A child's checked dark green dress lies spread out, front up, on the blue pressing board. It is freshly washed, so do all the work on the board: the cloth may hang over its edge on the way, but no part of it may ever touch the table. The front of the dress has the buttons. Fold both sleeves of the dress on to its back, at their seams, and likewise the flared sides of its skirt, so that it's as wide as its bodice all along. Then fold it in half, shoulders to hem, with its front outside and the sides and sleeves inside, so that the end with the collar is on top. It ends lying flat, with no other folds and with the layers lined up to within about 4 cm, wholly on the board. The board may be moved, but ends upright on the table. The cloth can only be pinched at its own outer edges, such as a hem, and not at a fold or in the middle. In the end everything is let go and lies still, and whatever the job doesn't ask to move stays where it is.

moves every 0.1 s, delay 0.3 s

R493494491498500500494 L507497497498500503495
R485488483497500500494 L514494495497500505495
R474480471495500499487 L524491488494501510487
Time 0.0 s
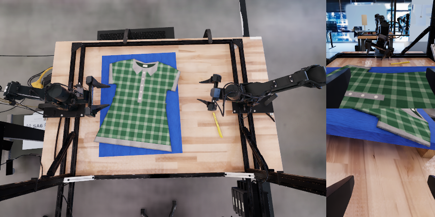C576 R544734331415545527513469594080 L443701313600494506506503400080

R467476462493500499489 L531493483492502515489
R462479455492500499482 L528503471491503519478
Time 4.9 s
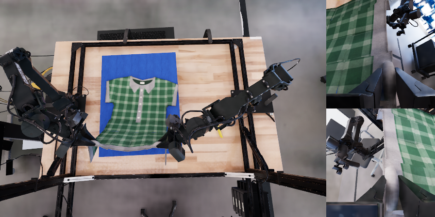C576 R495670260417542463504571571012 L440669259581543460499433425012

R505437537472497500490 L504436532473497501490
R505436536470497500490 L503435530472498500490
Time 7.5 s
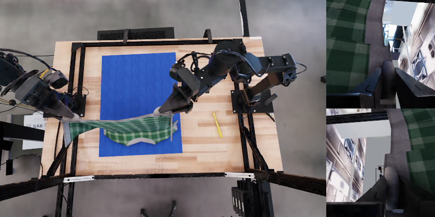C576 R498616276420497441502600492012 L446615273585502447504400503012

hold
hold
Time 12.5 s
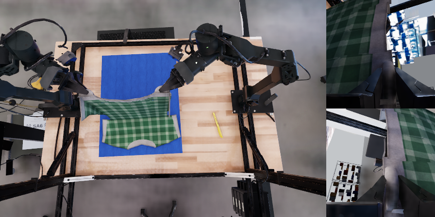C576 R498641300420523445500592539012 L444639298585527454506409458012

R499550548517500500490 L498549547516500501490
R499551547515499500490 L498549547514501500490
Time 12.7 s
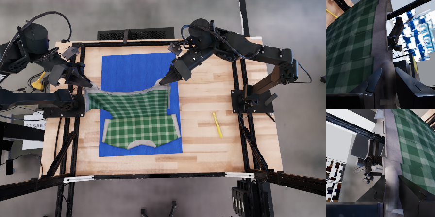C576 R498651310420531449499585553012 L443649307584533458505417445012

R498550547514499500490 L499550547513500500490
R499549547513500500490 L499549548513500500490
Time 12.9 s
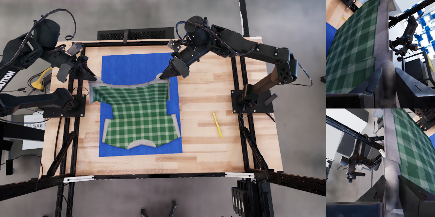C576 R498661319420537453499578563012 L442659317584539462506425435012

R499549547512500500490 L499548547512500500490
R498550545511500500490 L499548545511500501490
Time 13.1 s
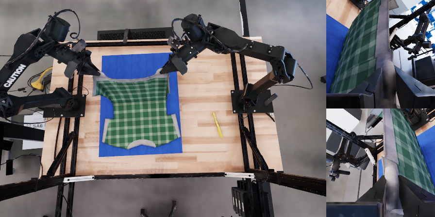C576 R497671329420541457498571571012 L442670326584543466506431428012

R498548544508500501490 L500548543509500501490
R498548542506500500490 L500547543507500500490
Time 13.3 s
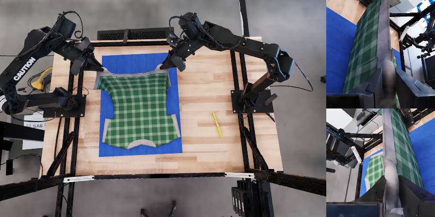C576 R497681339420545461498564577012 L441680335584546469506437422012

R498546541504500500490 L500546541504500500490
R497546539504499500490 L500545540503500500490
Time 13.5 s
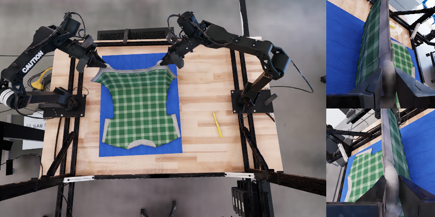C576 R497691348420547464498558581012 L441689344583548472505443418012

R497545538 L501544539
R497545538 L501545538502500500490
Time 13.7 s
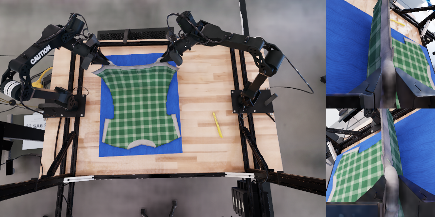C576 R496700356419548466498556583012 L441699352583549474505447416012

R497537532501500500490 L501537531
R498531525 L501529525
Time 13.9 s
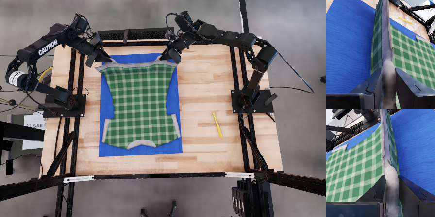C576 R496709364420549466497554584012 L440708360583550475505448415012

R500515513501500500526 L499514514500500500527
R502504504500500500526 L498503506500500500527
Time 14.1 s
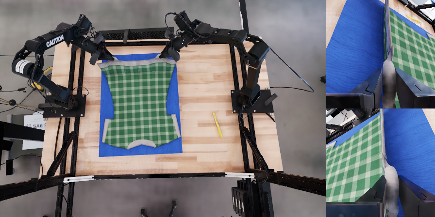C576 R495718371420549466497553585012 L440717367583550476505449414012

R505498502500500499521 L495495503501500500521
R507493501 L492493502
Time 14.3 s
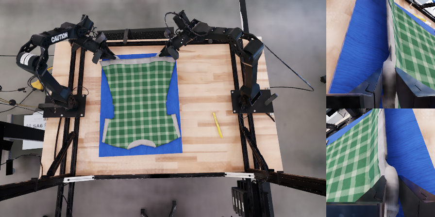C576 R495722375419549466496553585014 L441722371583550476505449414014

R512491502507498496500 L488491502495498507500
R515492501513495493500 L486490500490495514500
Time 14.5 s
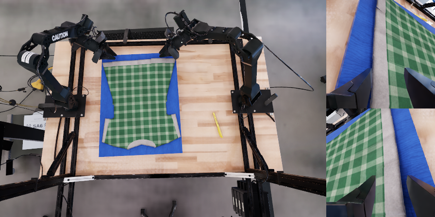C576 R496723376420549467497553585035 L440722372583550476505450414035

R513496497523489488500 L487496496485490524500
R510502493528486484500 L490501493482487531500
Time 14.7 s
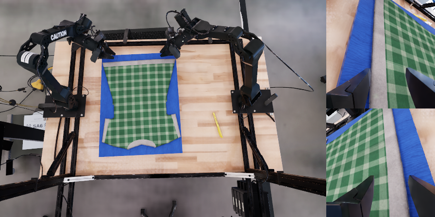C576 R497721377420550467497552586037 L438720372583551476506450414037

R508504492530483482495 L491504493483483533496
R509506493529481482495 L491504493486480533500
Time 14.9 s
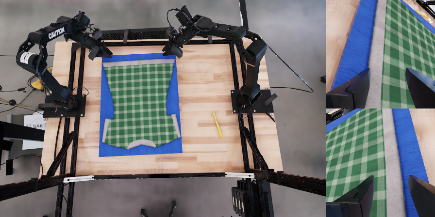C576 R500720377425559469495542591037 L436719372577558474515443419037

R509505494527479482495 L491504492489476532495
R509504494526477481500 L491503493493475532500
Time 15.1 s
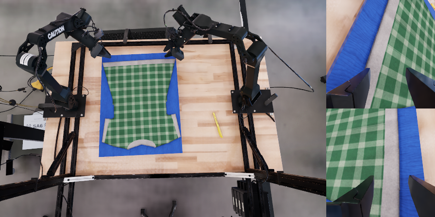C576 R503720375436572475489523597036 L434719371565571473536440429036

R509504494524476480500 L491504493497472530495
R508504494523476481500 L491503493501470528500
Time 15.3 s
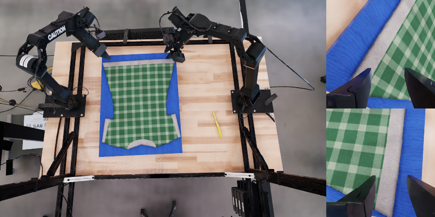C576 R505721374448584482476506597032 L433720370551582474559445441033

R509504494522474480500 L491504492506468525500
R508503495521474480500 L490503493510467522500
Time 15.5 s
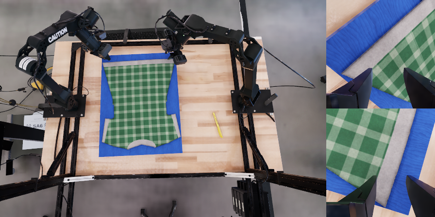C576 R507722373462592490461493592031 L432721368536591478579458455031

R508502495520473479500 L490503493513466518500
R507502495519473479500 L491503494515465515500
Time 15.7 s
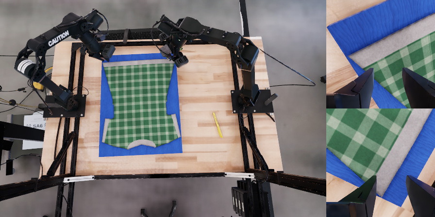C576 R509723373476597500444486582031 L430722367521597486593476473029

R507502496517473479500 L493503496514472510500
R507503496516474478500 L495502497511479507500
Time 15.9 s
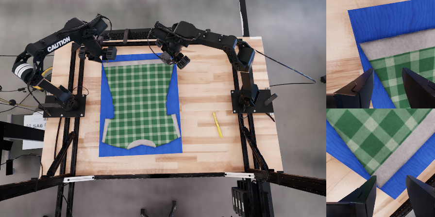C576 R510723372488599510427484567031 L429723366507600497599492493029

R506502496513479482500 L497500499506490503500
R504501497510484487500 L499500499502497501500
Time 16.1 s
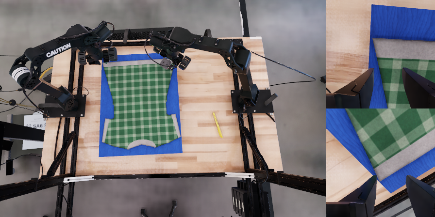C576 R512723371499598522414488550031 L427724366496600509599502515029

R502500498505492494500
R501501499502498498500
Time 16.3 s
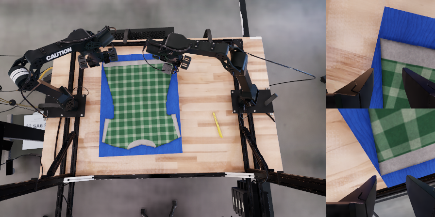C576 R513723371508594532406497533031 L426725366491598515596505527029

hold
hold
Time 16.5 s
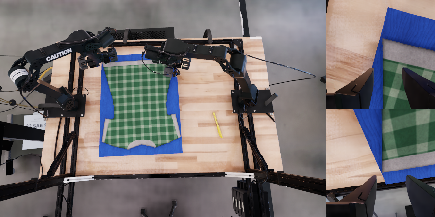C576 R514723370512591539403502524031 L426724366490598516596505528029

hold
R501512500499501499500 L500511500
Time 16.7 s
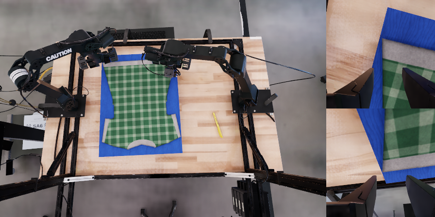C576 R514723370512591540403503523031 L426724366490598516596505528029

R501524500500503499500 L500522500500499500500
R501526499 L499524500
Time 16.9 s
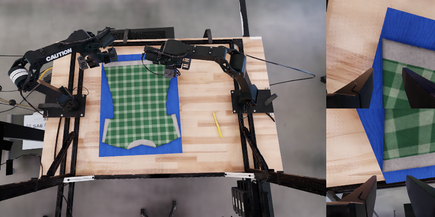C576 R514723370512591540403503523031 L426724366490598516596505528029

R501522500 L499521500
R500511500500500501468 L500511500500499500471
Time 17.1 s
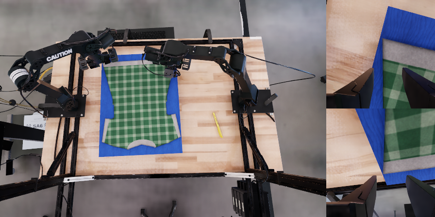C576 R514726370513591539403503524031 L426727366490598516596505528029

R500504499500500500469 L500504500500499500471
R499499499500500500481 L500500500500500500483
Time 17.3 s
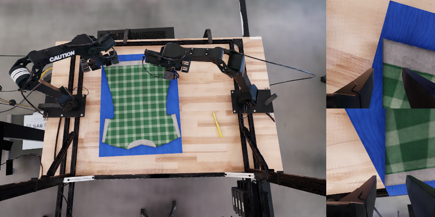C576 R515731370514591539404503526031 L426732366490598516596505529029

R500499500500500500488 L500500500500500500489
R500501500500499500488 L500500500500500500489
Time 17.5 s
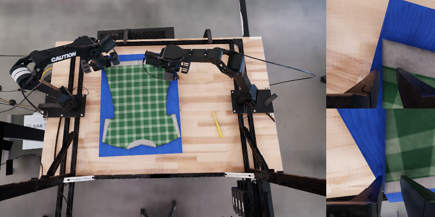C576 R515733370513591539404503526015 L426734366490598516595505529014

R500501500500499500488 L500500500500500500489
R497489499506498499490 L501496500502501501490
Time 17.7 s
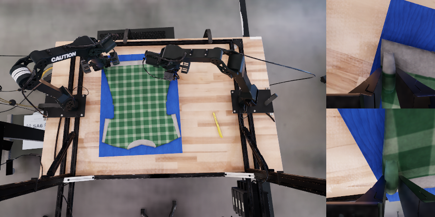C576 R515733370514591539404503526012 L426734366490598516595505530012

R495477499512497498490 L501492499504501501490
R486468499515491498490 L503486500507502501490
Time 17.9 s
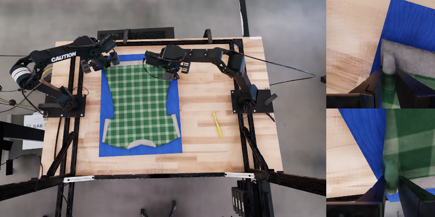C576 R515733370514591539403503526012 L426734366490598516595505530012

R479466500515488498490 L504483500509502501490
R469473500511483498490 L508481500509504501490
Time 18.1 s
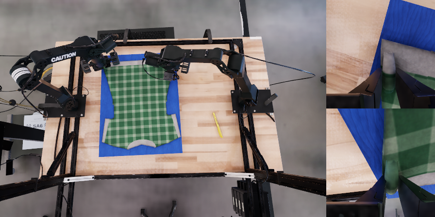C576 R514730370513589544403502524012 L426733366489598517596505529012

R463483500507480498490 L509481501509505502490
R464495500502481498490 L512482501508507502490
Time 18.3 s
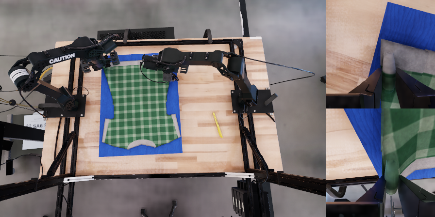C576 R511723370512583554402502518012 L426730366489597523596505528012

R469501501499485498490 L513484500507508502490
R483503500498492498526 L516486500505510501490
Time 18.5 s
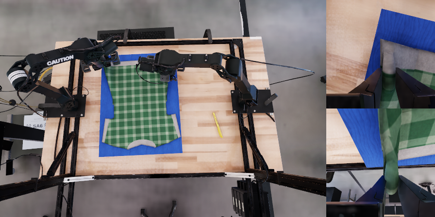C576 R504719370506579560400502506012 L428726366489595529597504525012

R494500500499497499526 L518489501504510502490
R499498500500500500521 L519493501502510502490
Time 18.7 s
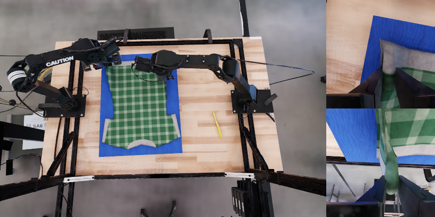C576 R497718370499579561400504493012 L430723366489593535598504521012

R500496500500500501505 L521495501502510501490
R505497483492498500500 L520500501500510501490
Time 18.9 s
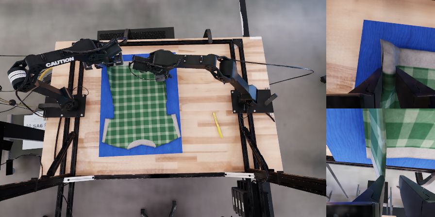C576 R494718370497580560401505488024 L434720366491592539599504514012

R510499466484496500500 L519502501499509501490
R514504447475495499500 L515503501498507501490
